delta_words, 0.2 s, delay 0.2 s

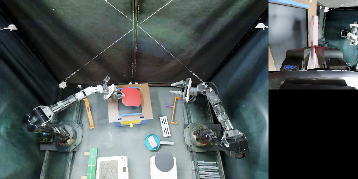R 261 931 474, -86 42 28, 31 1 95, 40. L -54 986 442, 86 50 9, 50 -86 5, 5. Camera 1238, 2 90 45, 100 -2 0

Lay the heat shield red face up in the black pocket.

R right 0 open 1 L down 6 near 1 tipaway 0 close 5
